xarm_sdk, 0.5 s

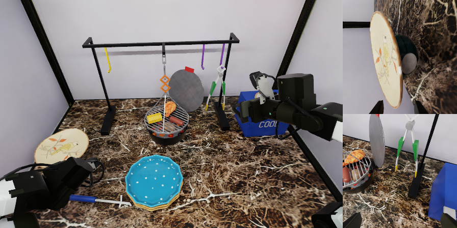R 342 -246 253, 82 33 -46, 37 -93 0, 92. L 214 377 101, 79 40 -47, -41 -22 -88, 36. Camera -173 13 659, 76 -1 -65, -2 -100 -2
right.set_servo_cartesian([342.1, -246.3, 253.3, -179.5, -62.7, 21.5])
right.set_gripper_position(850)
left.set_servo_cartesian([214.0, 377.4, 101.3, -117.7, -0.5, -62.8])
left.set_gripper_position(329)

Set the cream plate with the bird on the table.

right.set_servo_cartesian([342.2, -246.3, 253.5, -179.5, -62.8, 21.5])
left.set_servo_cartesian([227.8, 384.5, 91.5, -117.9, -0.5, -62.7])
left.set_gripper_position(315)
